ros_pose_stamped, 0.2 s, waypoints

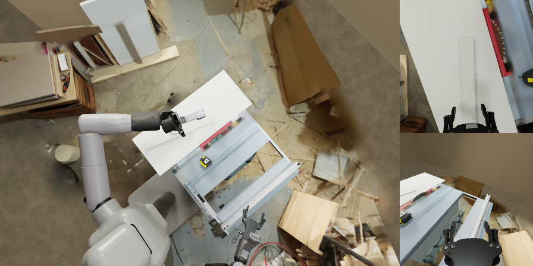R 463 -275 193, 85 36 -39, 43 -90 10, 70. L 442 296 85, 8 0 -100, -27 -96 -2, 65. Camera 410 89 1201, 9 10 -99, 78 -63 0
right_pose: {position: {x: 0.4634, y: -0.2754, z: 0.1928}, orientation: {x: -0.806, y: -0.211, z: -0.546, w: 0.082}}
right_gripper: {position: 0.0704}
left_pose: {position: {x: 0.4425, y: 0.2957, z: 0.0853}, orientation: {x: -0.990, y: 0.139, z: -0.040, w: 0.006}}
left_gripper: {position: 0.0650}

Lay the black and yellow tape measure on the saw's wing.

right_pose: {position: {x: 0.4613, y: -0.2498, z: 0.1865}, orientation: {x: -0.809, y: -0.265, z: -0.519, w: 0.081}}
left_pose: {position: {x: 0.4305, y: 0.3022, z: 0.1144}, orientation: {x: -0.987, y: 0.138, z: -0.085, w: 0.010}}
left_gripper: {position: 0.0704}
